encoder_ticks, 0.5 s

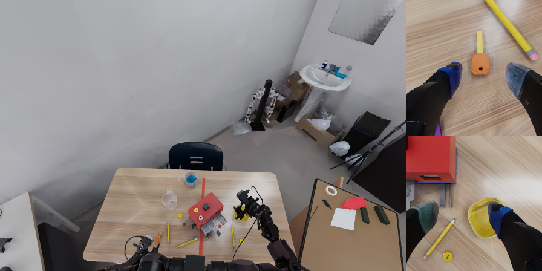R joints 25 59 -26 95 62 24 -44, 350 -198 211, 48 42 -77, 66 -75 1, 51. L joints 11 -64 53 77 -53 1 -30, 181 260 41, 71 -28 -64, -36 -93 1, 45. Camera -66 -15 1238, 67 3 -74, 5 -100 1
2327,2721,1748,3125,2755,2320,1546,51,2168,1325,2656,2929,1441,2055,1711,45

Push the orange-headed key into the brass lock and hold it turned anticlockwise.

2327,2721,1748,3125,2755,2320,1546,50,2112,1468,2658,2745,1484,2017,1642,40
